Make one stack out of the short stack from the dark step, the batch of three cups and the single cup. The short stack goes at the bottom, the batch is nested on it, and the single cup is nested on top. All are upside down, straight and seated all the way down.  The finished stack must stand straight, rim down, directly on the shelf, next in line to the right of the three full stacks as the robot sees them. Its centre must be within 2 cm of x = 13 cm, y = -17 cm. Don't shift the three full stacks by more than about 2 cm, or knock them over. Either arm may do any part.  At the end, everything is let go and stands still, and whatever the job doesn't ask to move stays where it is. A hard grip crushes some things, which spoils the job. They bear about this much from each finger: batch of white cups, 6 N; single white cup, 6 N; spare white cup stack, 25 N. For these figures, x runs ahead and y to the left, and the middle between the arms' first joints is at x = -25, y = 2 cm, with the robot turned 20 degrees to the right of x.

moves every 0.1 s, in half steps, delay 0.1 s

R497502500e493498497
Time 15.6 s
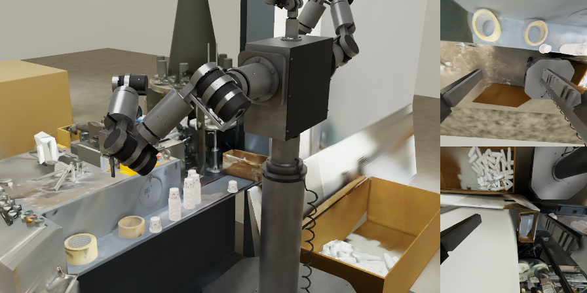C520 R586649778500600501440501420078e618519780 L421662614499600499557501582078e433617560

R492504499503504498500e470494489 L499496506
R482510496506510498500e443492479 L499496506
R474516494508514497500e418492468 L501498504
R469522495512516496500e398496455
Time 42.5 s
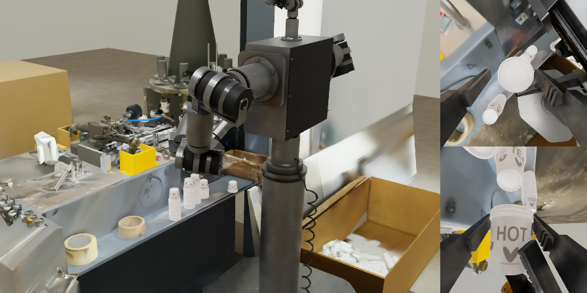C520 R469693698436565458555501416047e546591748 L470685699496587549600500507056e475644603

L501476487
L499476486
L501478487
L500484490
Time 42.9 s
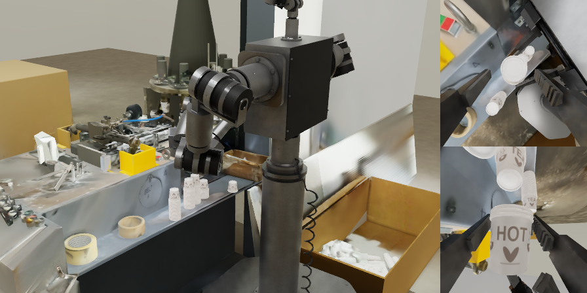C520 R469693698436565458555501416047e546591748 L471680697497587550600500506056e475644603

L499494496e486498495
Le489498495
hold
hold
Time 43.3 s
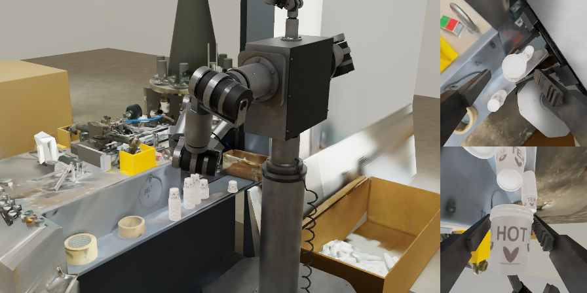C520 R469693698436565458555501416047e546591748 L470679696497587549600500507056e473644602

hold
L484500482e492504486
L446496438498496497500e468508456
L406486393494494495500e445506427
L392470371494498499500e437500412
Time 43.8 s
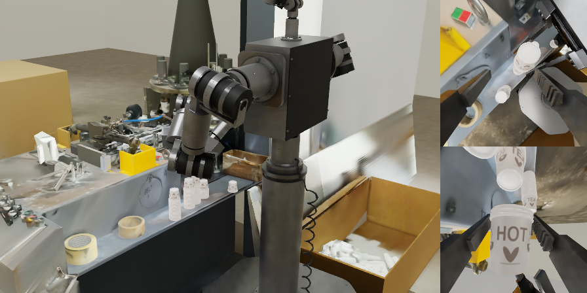C520 R469693698436565458555501416047e546591748 L462677687497587548600499508056e469645596

L406460380498500504500e445494417
L440470420e465492444
L479488471e486496481
L496498495
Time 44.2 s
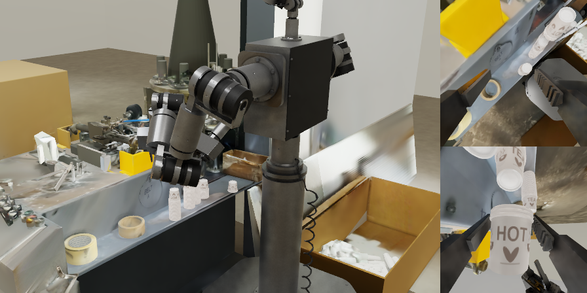C520 R469693698436565458555501416047e546591748 L446671666496588547600500509056e459644582

hold
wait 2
R505506511e501500502
R517520537504494502500e503502508
R534532567507490503500e506506515
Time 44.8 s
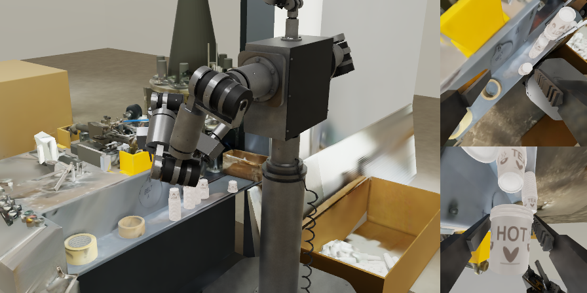C520 R470694700436564458555501417047e547591748 L446671666496588547600500509056e459644581

R547538589507488503500e510506520
R550534597506488501500e510508520
R548524584506488498500e510504520
R533514555504492499500e505502514
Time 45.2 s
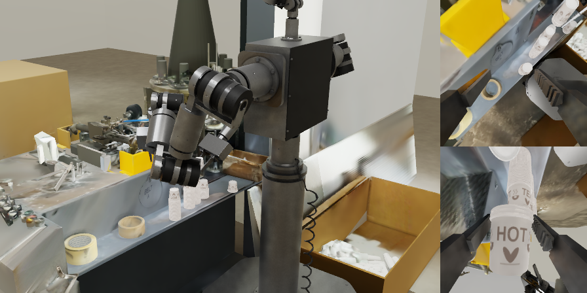C520 R480701719439566456563505422047e548592752 L446671666496588547600500509056e459644581

R511506522e504502505
hold
hold
hold
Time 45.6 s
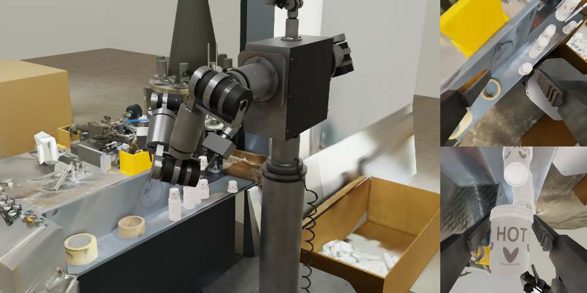C520 R483703724440567455564506424047e549594753 L446671666496588547600500509056e459644581

hold
R500514500e502514499
R500544503e509548496
R502566499e516572491
R505554494e516558491
R506524495e506524495
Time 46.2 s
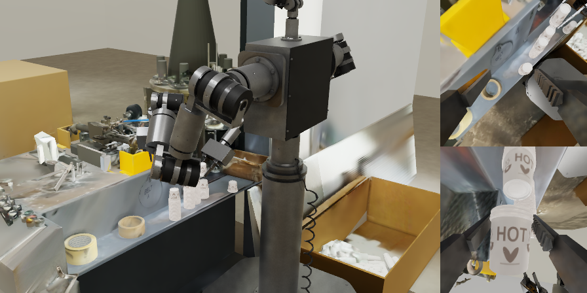C520 R482711723440566455564506424047e551602752 L446671666496588547600500509056e459644581

R502506499
hold
hold
hold
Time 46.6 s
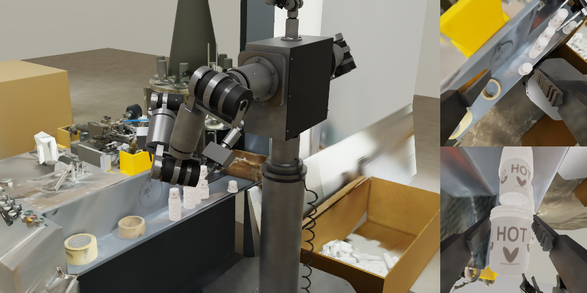C520 R483714723440566455564506424047e552605752 L446671666496588547600500509056e459644581

hold
R503510500
R503520500
R503522498
R503520498
R503518500
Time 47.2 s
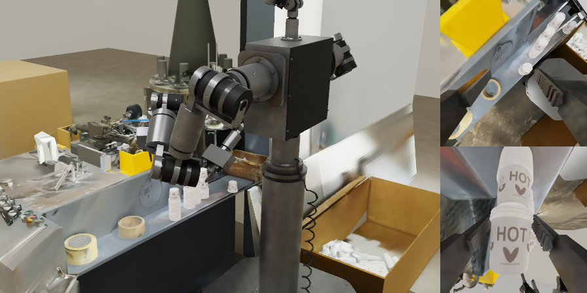C520 R483717723440566455564506424047e553609751 L446671666496588547600500509056e459644581

R503516500
R503510500
R502508499
R500510500
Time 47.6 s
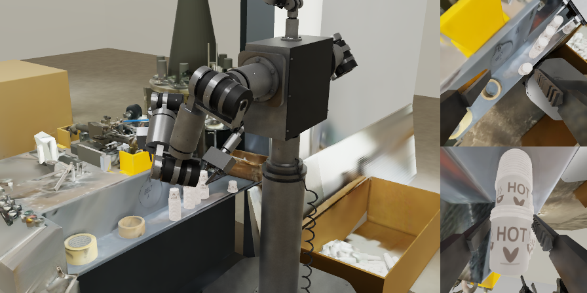C520 R483720723440566455564506424047e555613750 L446671666496588547600500509056e459644581

R500512500
R500512500
R502510499
R502508499
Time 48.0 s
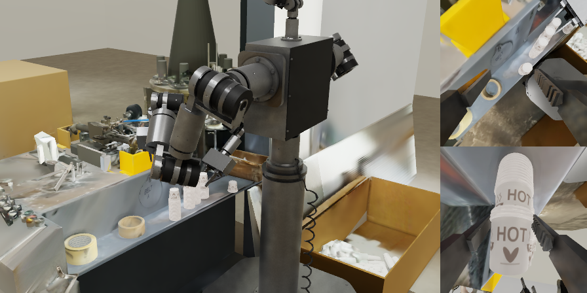C520 R483722723440566455564506424047e556616750 L446671666496588547600500509056e459644581

R500508500
R500508500
R500506500
R502506499
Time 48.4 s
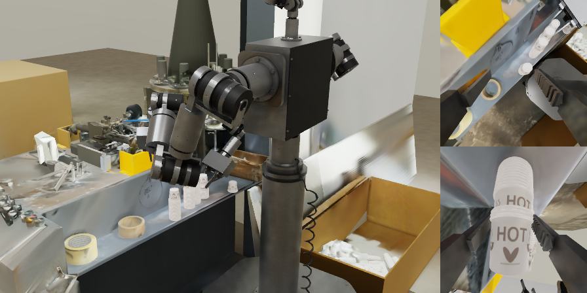C520 R483723723440566455564506424047e557618749 L446671666496588547600500509056e459644581

R500506500
R500504500
R502504499
R500504500
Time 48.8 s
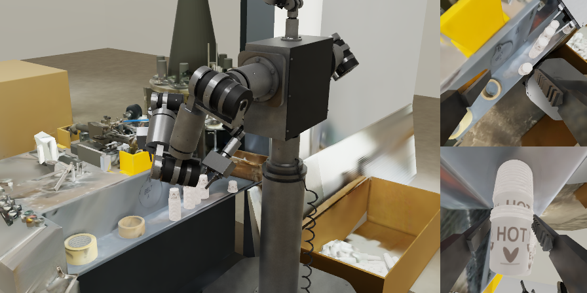C520 R483724723440566455564506424047e558619749 L446671666496588547600500509056e459644581

R501506502
R500506500
R502506499
R502506499
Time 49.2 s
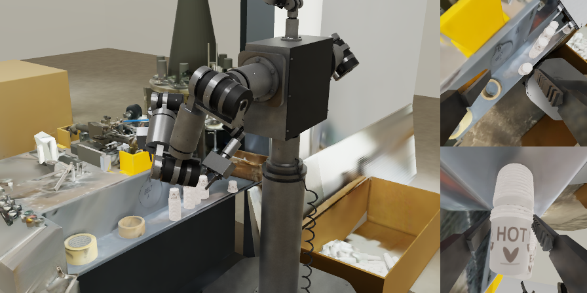C520 R483726723440566455564506423047e559621748 L446671666496588547600500509056e459644581

R500504500
R500504500
hold
hold
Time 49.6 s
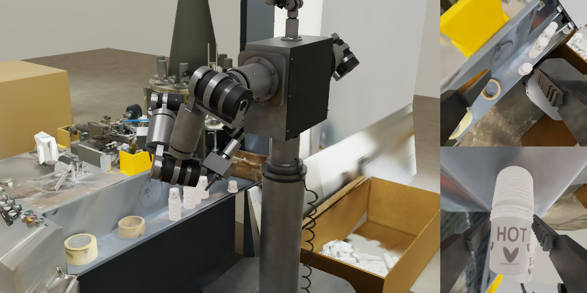C520 R483726723440566455564506423047e560622748 L446671666496588547600500509056e459644581

hold
hold
R500500500500500500515
R501500502500500500515
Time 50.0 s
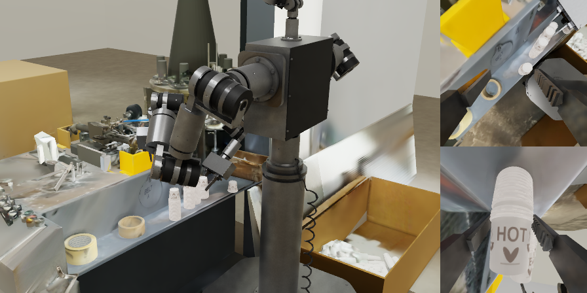C520 R483726723440566455564506424053e560623748 L446671666496588547600500509056e459644581

hold
hold
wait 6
R502498499e497494502
R504488499499498498500e487480507
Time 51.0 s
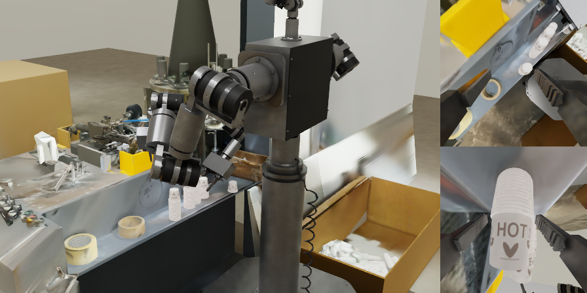C520 R483727723440566455564506424062e560622748 L446671666496588547600500509056e459644581

R510474503e479460512
R514464505498498501500e473444514
R513454511e473438514
R514450517e473432514
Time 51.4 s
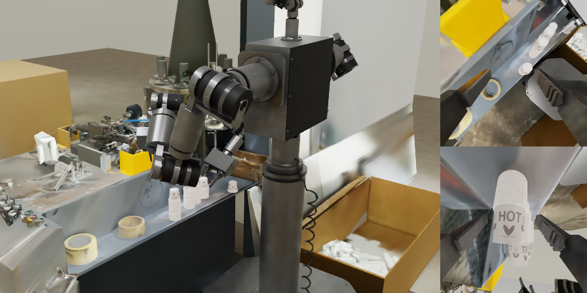C520 R487721725441566454565505424062e556614751 L446671666496588547600500509056e459644581

R513450518500502500500e478436511
R510460517503504500500e483446507
R505474511e491466504
R501488502e496488501
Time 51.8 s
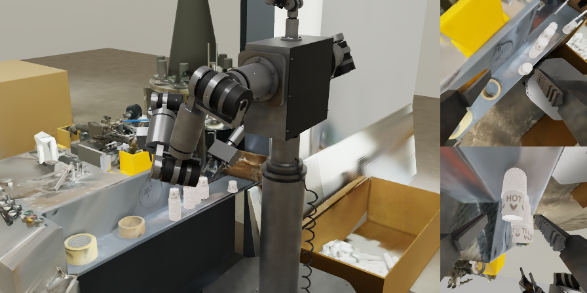C520 R490713729441567456564506423062e552602753 L446671666496588547600500509056e459644581

hold
hold
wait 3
R539516514506494491500e500494503
R625546558521480470500e496476505
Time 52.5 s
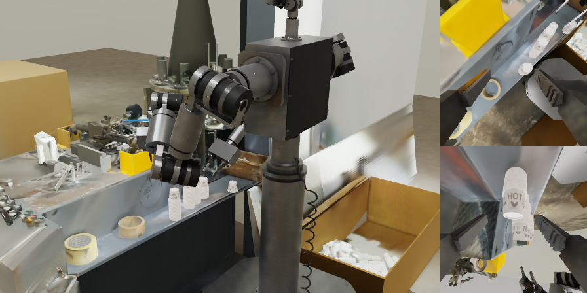C520 R491712729442568456565506424062e551600753 L446671666496588547600500509056e459644581

R687552602533472457500e495466506
R651528593526480464500e495470504
R560506543509492486500e498488501
R509500506
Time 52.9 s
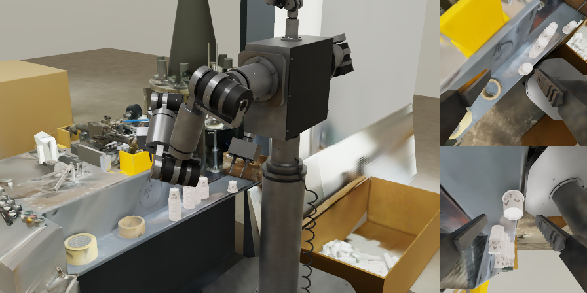C520 R521720746467587462576500435062e550595754 L446671666496588547600500509056e459644581

hold
hold
hold
R496516495e501514494
R483550480e508548484
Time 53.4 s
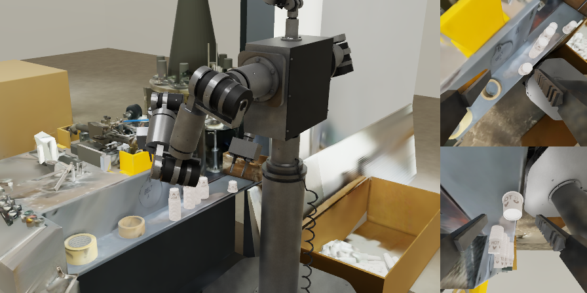C520 R521721746467587462576500435062e551596754 L446671666496588547600500509056e459644581

R478572462e514570478
R481556464e513554481
R496524484e506522491
R502504496
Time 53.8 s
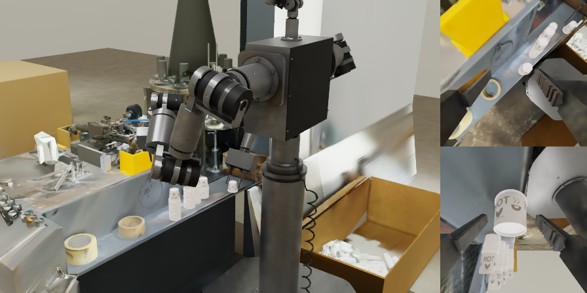C520 R518732740467586462576500435062e553607751 L446671666496588547600500509056e459644581

hold
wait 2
R500500500500500500495
R500500500500500500495
R500500500500500500490
